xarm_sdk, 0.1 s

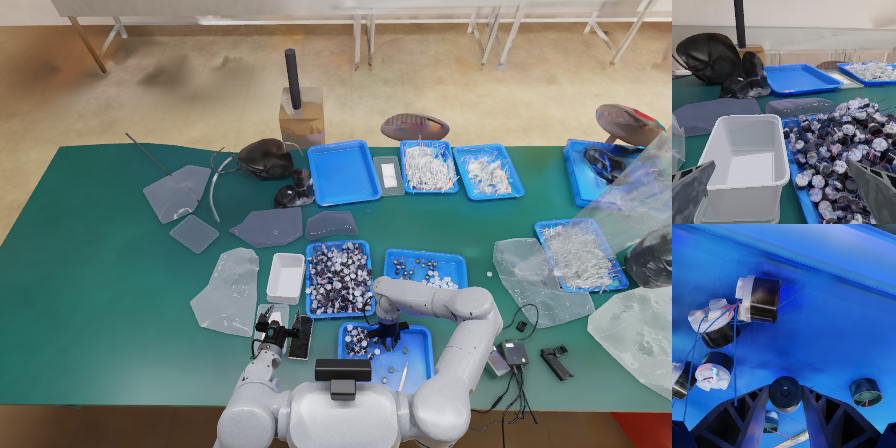R 269 -164 28, -44 -11 -89, 26 -97 -1, 18. L 350 189 187, 95 -16 -26, -16 -99 2, 83. Camera -105 2 1368, 56 2 -83, 1 -100 -1
right.set_servo_cartesian([268.7, -163.9, 27.6, -179.4, 27.0, 15.4])
right.set_gripper_position(188)
left.set_servo_cartesian([350.5, 188.9, 187.1, 175.9, -74.7, -5.4])
left.set_gripper_position(850)

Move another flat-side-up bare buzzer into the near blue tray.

right.set_servo_cartesian([269.9, -165.7, 21.2, -180.0, 26.8, 15.5])
right.set_gripper_position(116)
